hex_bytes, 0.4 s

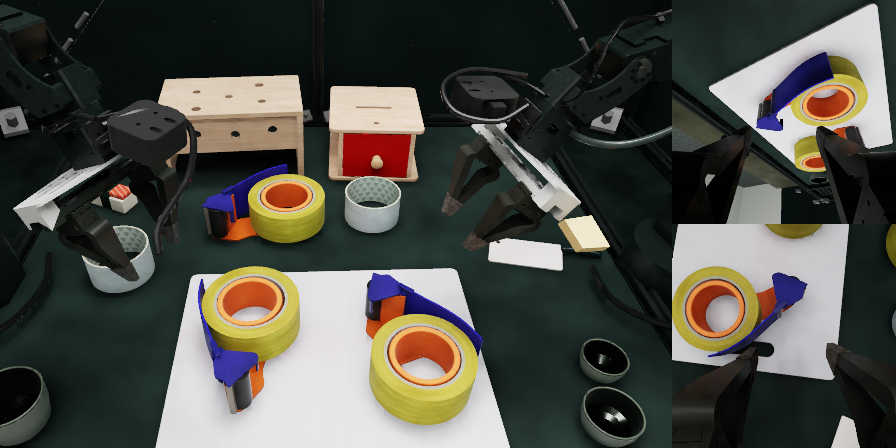R 143 361 451, -59 80 -13, -22 0 98, 55. L -175 355 392, 39 90 -19, 43 0 90, 55. Camera 510, 1 63 77, 100 -2 0

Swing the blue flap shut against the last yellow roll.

8008008008008008000037D27FD76A80080080000D
